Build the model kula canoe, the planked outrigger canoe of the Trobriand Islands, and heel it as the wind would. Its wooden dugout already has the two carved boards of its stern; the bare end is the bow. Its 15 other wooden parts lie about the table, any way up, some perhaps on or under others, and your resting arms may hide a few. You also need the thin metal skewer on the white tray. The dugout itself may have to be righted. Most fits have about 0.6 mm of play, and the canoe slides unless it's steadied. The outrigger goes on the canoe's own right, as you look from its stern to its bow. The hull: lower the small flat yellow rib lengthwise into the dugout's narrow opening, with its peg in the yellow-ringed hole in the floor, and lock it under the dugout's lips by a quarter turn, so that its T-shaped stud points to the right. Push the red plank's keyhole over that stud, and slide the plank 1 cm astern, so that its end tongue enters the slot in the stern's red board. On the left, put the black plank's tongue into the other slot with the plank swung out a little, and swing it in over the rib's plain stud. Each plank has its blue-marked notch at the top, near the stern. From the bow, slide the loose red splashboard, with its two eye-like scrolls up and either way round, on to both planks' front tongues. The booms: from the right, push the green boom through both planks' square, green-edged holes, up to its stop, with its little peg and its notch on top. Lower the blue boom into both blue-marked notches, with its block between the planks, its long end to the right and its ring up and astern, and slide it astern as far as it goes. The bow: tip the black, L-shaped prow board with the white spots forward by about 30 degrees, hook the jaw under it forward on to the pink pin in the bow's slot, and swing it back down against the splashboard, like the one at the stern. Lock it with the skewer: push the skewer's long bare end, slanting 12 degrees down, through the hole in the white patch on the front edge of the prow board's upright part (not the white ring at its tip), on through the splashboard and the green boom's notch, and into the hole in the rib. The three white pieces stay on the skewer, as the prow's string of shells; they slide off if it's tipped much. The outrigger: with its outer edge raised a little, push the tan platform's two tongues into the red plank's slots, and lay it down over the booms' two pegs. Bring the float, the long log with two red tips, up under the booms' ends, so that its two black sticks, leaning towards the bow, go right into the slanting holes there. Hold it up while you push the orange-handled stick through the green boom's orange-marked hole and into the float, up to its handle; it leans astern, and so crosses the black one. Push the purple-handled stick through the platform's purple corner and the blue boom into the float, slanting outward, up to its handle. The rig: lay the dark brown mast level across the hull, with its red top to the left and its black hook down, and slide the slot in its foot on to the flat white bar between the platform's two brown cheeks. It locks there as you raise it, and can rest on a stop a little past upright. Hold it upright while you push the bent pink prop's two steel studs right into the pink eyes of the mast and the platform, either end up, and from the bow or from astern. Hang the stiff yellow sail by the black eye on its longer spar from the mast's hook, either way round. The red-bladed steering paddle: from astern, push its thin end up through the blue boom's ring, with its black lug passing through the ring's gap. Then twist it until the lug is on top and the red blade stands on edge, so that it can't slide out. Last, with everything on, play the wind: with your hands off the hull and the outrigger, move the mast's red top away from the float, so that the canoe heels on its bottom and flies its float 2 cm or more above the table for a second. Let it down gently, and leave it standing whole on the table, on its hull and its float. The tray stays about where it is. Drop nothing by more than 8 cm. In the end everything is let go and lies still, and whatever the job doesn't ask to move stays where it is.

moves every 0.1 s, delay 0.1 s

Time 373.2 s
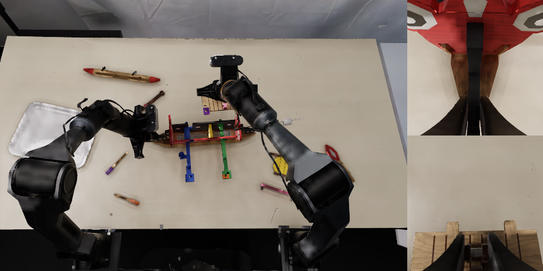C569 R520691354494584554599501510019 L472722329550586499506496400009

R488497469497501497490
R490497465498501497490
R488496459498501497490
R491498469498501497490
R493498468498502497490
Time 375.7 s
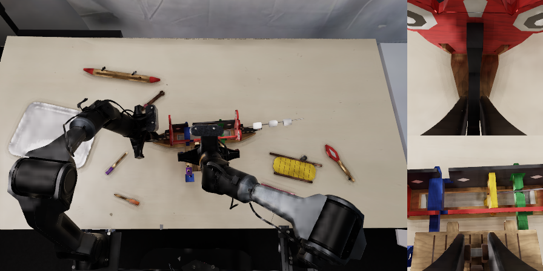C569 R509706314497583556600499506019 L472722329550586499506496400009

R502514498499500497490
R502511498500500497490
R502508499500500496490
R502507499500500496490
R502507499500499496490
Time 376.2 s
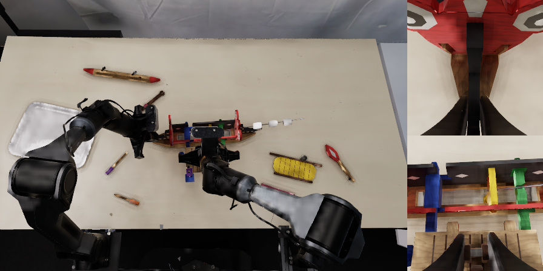C569 R509708313497583556600499506019 L472722329550586499506496400009

R502507499500500496490
R502505500500500497490
R502503500
hold
hold
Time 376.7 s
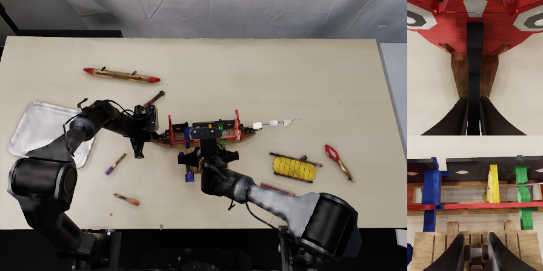C569 R509709313498583555600497507019 L472722329550586499506496400009

hold
R502501503
R502502506
R502501505
R501501508
R500501509499500501490
R500500508
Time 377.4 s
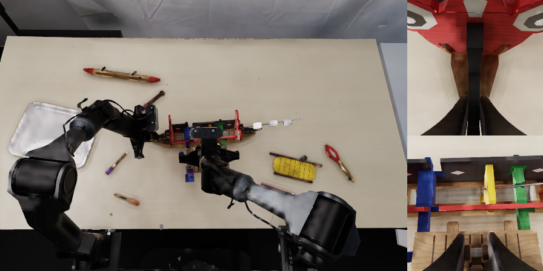C569 R510711314500583555600496506019 L472722329550586499506496400009

R499499506
R498499503
R497499503
R497499503
R498499502
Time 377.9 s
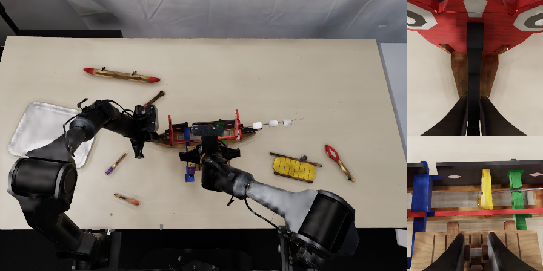C569 R511711316501584555600495506019 L472722329550586499506496400009

R498499502
R498499501
R498499501
hold
hold
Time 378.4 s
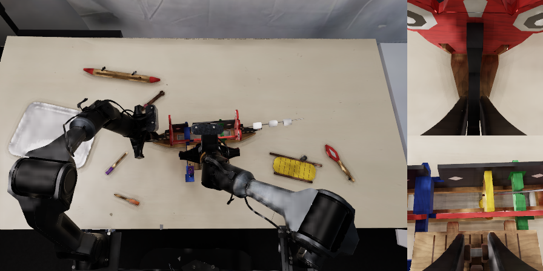C569 R510711316500584555600496506019 L472722329550586499506496400009

hold
hold
hold
R499500500501499500490
R498499500
R497499500
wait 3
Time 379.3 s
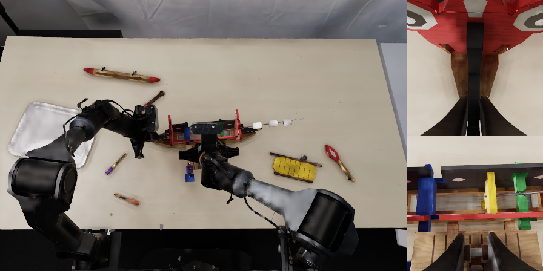C569 R510710316499584555600497506019 L472722329550586499506496400009

hold
R500500500
R500500501
R500501503
R500501504
R501500504
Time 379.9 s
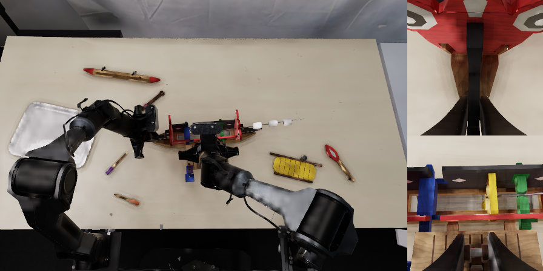C569 R509711317499583555600496507019 L472722329550586499506496400009

R501500505
R501500506
R501500507
R501500506
R501500506
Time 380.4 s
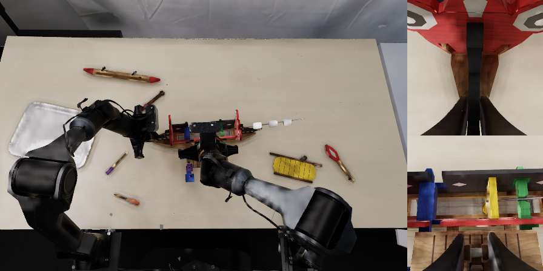C569 R509711318499583555600496507019 L472722329550586499506496400009

R501501506
R501501506
R501501505
R501501503
R502501502
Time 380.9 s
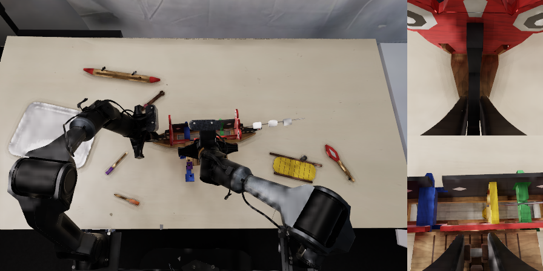C569 R509711320499583556600496507019 L472722329550586499506496400009

R502501502
R502501502
R502501501
R502501501
R500500500
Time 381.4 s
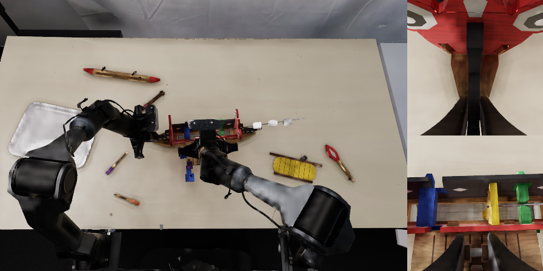C569 R509711320499583555600496507019 L472722329550586499506496400009

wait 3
R500500499501500500490
R499501499501499500490
R499501499503499500490
R499501498504499500490
R499502498506499501490
R499502498507499501490
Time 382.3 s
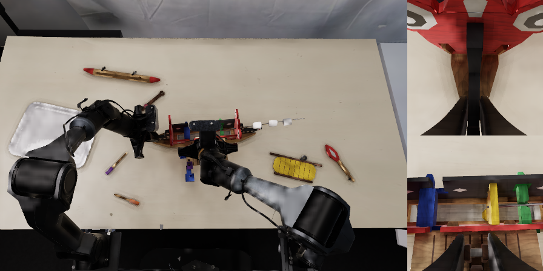C569 R509711320499582557600496507020 L472722329550586499506496400009

R499502498508499501490
R499502498508499501490
R499502498505499501490
R500501499503498500490
R500500500500500500490 L501500498
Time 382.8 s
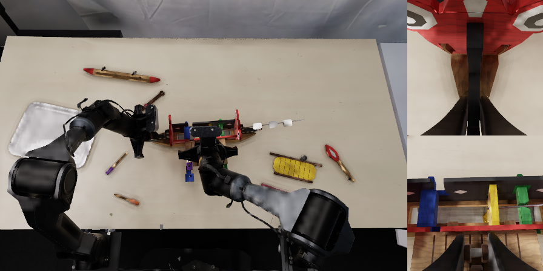C569 R509711319498576564600497506020 L472722329550587500505497400009

L501500498
hold
hold
hold
hold
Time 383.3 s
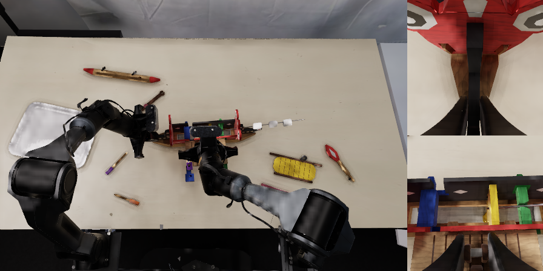C569 R509711319498576564600497507020 L472722329550587500505497400009

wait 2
R499499500501499500490
R499499499502499500490
hold
R499501499
R500500500500500500490
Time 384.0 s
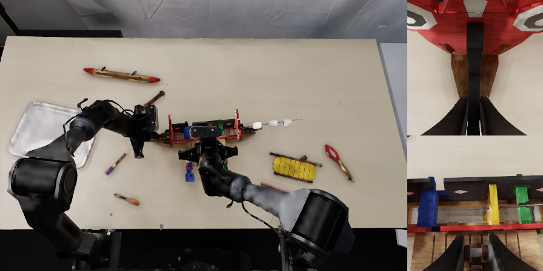C569 R509711319498576565600497507020 L472722329550587500506497400009

hold
R501499500
R500499499
R500499499
hold
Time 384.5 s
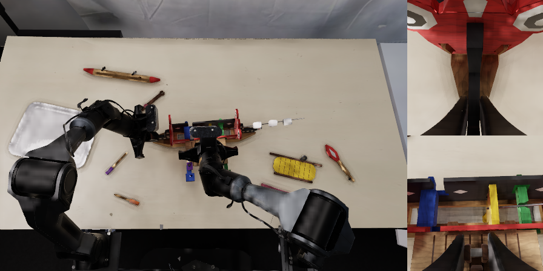C569 R509711319498576565600497507020 L472722329550587500506496400009

L500500500500501500514
L500500500500501500513
L500500500500501500509
L497500504
L497500504
L497500504
L499485504
L502470504
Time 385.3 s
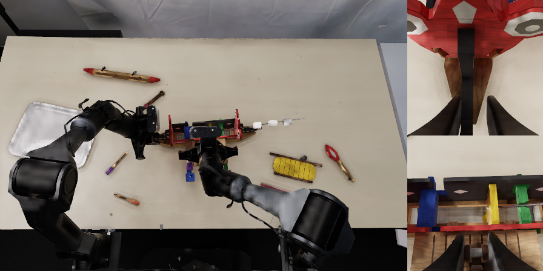C569 R509711319498576565600497507020 L473721327551586498505495400020

L503457501499497501500
L503451497497493501500
L502467490493488503500
L501484486489483504500
L500496485487481504500
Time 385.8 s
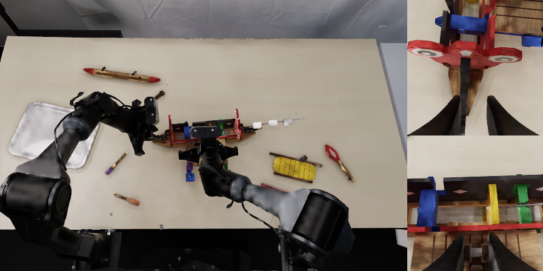C569 R509711319498576565600497507020 L474708326549587497513489401020

L500501484487480505500
L500504482487479505500
L500504482488479505500
L499504483489478505500
L498504485490478506500
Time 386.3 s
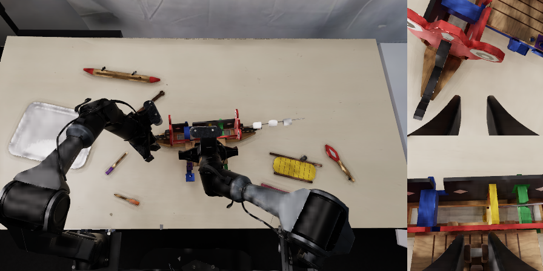C569 R509711319498576565600497507020 L474709318544589493541472413020

L497504486490478506500
L497504487491477506500
L497503487492477506500
L497504488492477506500
L496504489493477506500
